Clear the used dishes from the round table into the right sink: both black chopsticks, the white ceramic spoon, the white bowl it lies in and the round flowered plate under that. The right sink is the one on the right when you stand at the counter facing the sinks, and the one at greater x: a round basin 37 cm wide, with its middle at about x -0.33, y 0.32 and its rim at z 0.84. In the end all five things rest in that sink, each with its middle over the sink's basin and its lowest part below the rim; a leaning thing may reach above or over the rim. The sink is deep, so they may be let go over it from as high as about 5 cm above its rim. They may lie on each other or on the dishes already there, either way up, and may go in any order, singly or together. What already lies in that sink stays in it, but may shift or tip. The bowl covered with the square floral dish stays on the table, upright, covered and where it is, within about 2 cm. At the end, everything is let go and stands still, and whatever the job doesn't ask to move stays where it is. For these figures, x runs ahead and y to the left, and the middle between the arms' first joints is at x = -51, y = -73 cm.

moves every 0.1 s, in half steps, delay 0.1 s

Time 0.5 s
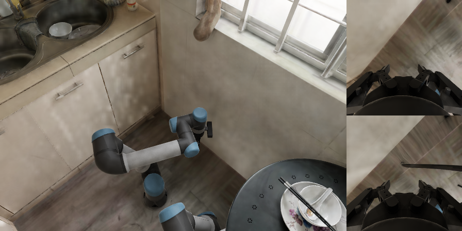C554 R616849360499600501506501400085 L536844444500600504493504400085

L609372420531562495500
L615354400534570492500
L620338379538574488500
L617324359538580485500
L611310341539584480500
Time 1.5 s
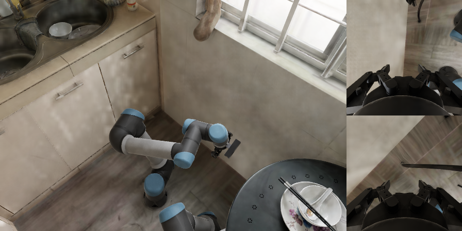C554 R616849360499600501506501400085 L565798408529591529435541436085

L530344349522564474500
L516336343519568471500
L506322330519572465500
L493310323518576461500
L482310323515578461500
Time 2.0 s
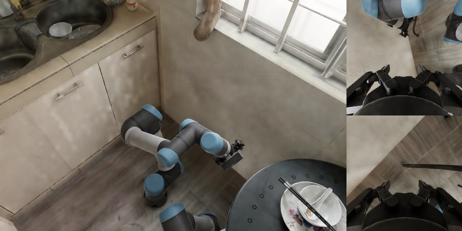C554 R616849360499600501506501400085 L569775387550583525425556464085

L472316333512574461500
L463328347508570462500
L459342362505564465500
L457358380502558468500
L458376399501552472500
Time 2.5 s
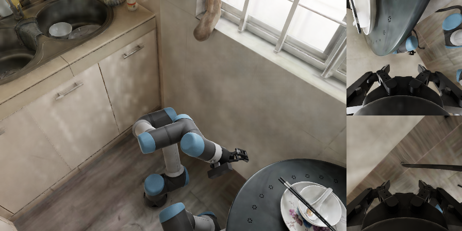C554 R616849360499600501506501400085 L564746361573568503432573497085

L462398417499544476500
L469420436500534480500
L478444454500524486500
L486464471500516492500
L492480483500510494500
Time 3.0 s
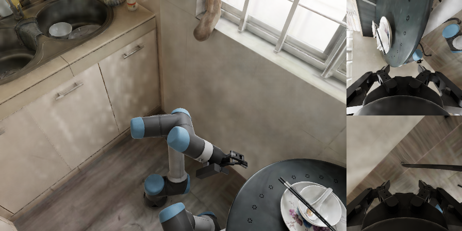C554 R616849360499600501506501400085 L560733351579560488441580509085

L496492490
L497498494
hold
hold
hold
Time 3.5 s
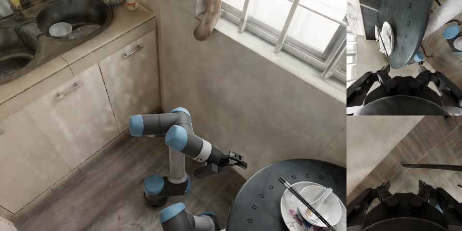C554 R616849360499600501506501400085 L559731349580559486442581510085

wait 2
L503502497
L507502485
L516504465500502503500
L528506443500504506500
L544508422500506506500
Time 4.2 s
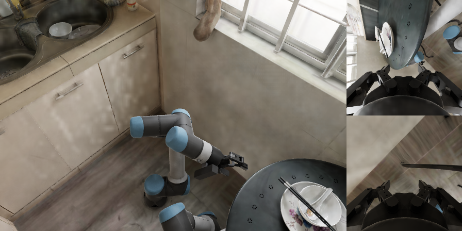C554 R616849360499600501506501400085 L560732348580559486442581510085

L563510406499510504500
L581510400497512500500
L598510400496514496500
L611508407497516491500
L618506420497516489500
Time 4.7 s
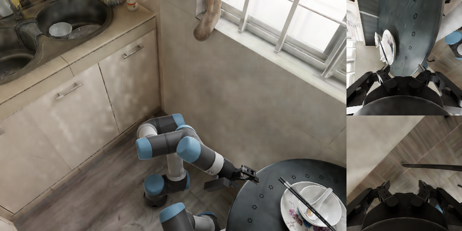C554 R616849360499600501506501400085 L571733333578560481442580513085

L616506436497514486500
L604504452499512484500
L583504468499508487500
L556502480500506492500
L533502488
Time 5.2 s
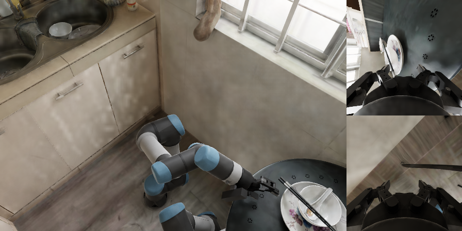C554 R616849360499600501506501400085 L584734325580554475448584516085

L519502493
L510502496
L507502496
L504502496
L503502497
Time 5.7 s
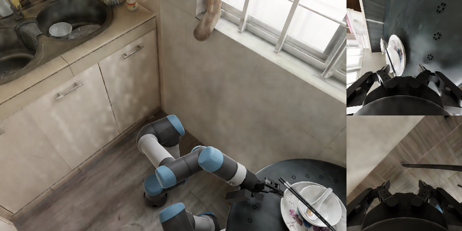C554 R616849360499600501506501400085 L587734325581553475449585516085

hold
hold
hold
hold
L509504497500500500460
L519510493500500500460
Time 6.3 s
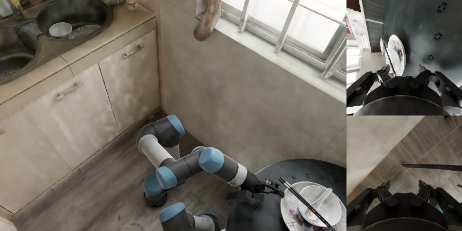C554 R616849360499600501506501400085 L588734324581553475449585517085

L526516492500500500460
L530520491
L531520489500500500460
L528518492500500500460
L526518492500500500473
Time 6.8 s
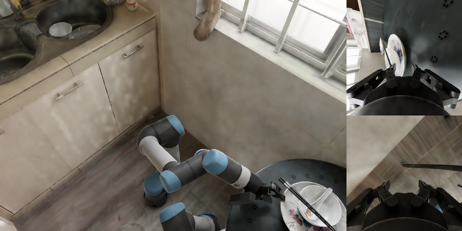C554 R616849360499600501506501400085 L592736323581553474449585516045

L524516493500500500477
L521516493500500500482
L521514493500500500494
L519512493
L517512495
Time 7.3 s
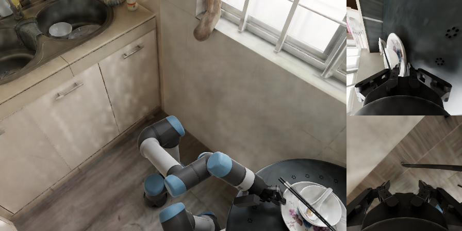C554 R616849360499600501506501400085 L595739322581553474449585516022

L514510495
L513510496
L513508496
L510508496
L510508496
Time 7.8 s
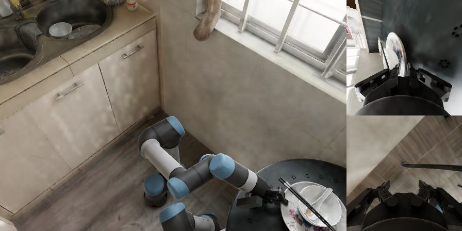C554 R616849360499600501506501400085 L597740321581553474449585516022

L509508497
L509506497
L509506497
L509506497
L507506499
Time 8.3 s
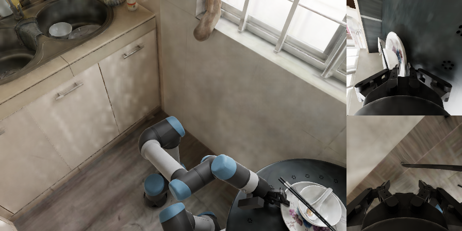C554 R616849360499600501506501400085 L598741321581553474449585516022

L506506497
L506506497
L506506497
L506504497
L507504499
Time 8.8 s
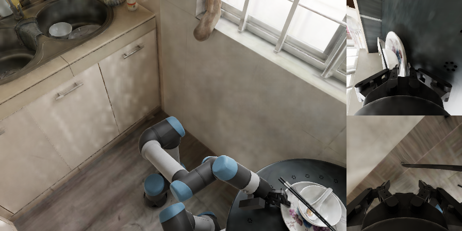C554 R616849360499600501506501400085 L599741320581553474449585516022

L507504499
L504504499
L504502499
hold
hold
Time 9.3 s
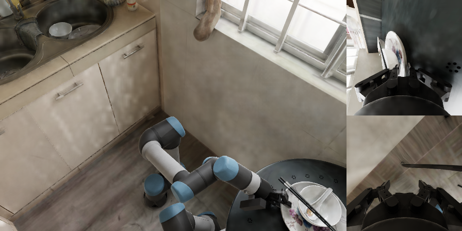C554 R616849360499600501506501400085 L600742320581553474449585516022

hold
hold
L500500500500500500494
L500498500500500500494
L500498500500500500494
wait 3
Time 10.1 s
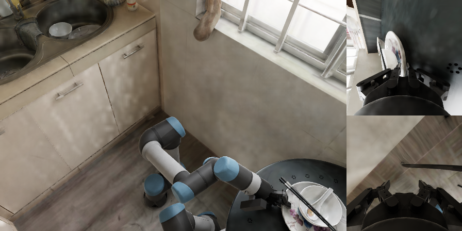C554 R616849360499600501506501400085 L600742320581553475449585516016

hold
L499496501497500491500
L499492501495500486500
L499488501493500479500
L499484501491500473500
L499478501491500473500
L499472501491500473500
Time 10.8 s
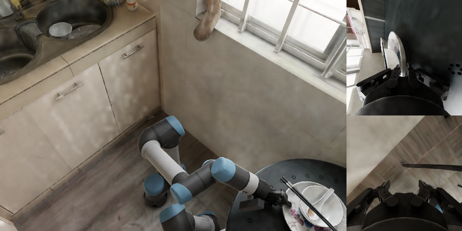C554 R616849360499600501506501400085 L601741320585545473457589514016

L499466501495500480500
L497458503496500487500
L497466503497500491500
L497474503
L497482503
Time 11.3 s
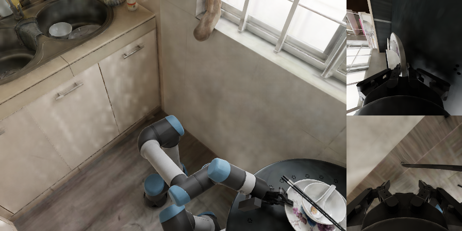C554 R616849360499600501506501400085 L601737320588538472464592512016

L499488501
L499490501
L499492501
L499496501
hold
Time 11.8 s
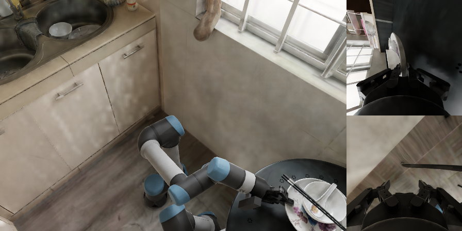C554 R616849360499600501506501400085 L601735320589537472465593512016

hold
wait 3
L495496518
L483484563500502503500
L461466629501506504500
L424450704501510507500
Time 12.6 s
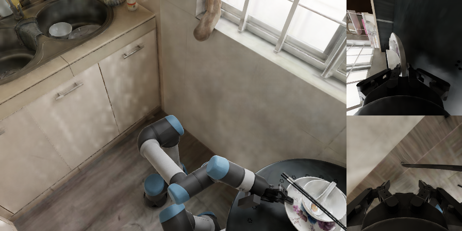C554 R616849360499600501506501400085 L600734323589537472465593511016

L376438766503516509500
L388450724501514507500
L340452746503516506500
L372468679501512504500
L322470699501514501500
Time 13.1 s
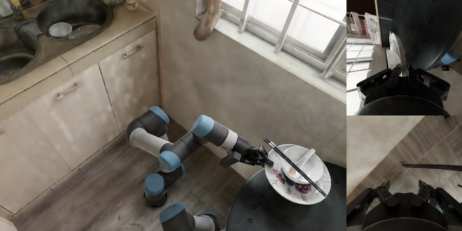C554 R616849360499600501506501400085 L583725359585540465463592515016

L359480647501512501500
L309484665500514500500
L269490667499516499500
L307494631499514499500
L287500622500514497500
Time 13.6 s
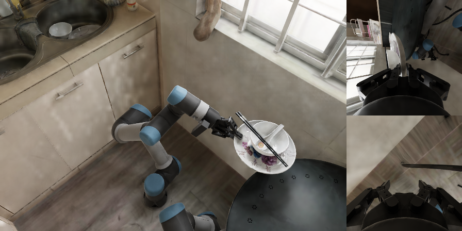C554 R616849360499600501506501400085 L559722382583540460464592517016

L299506597500512497500
L329508573500510497500
L376508547500508497500
L425506525
L460506511
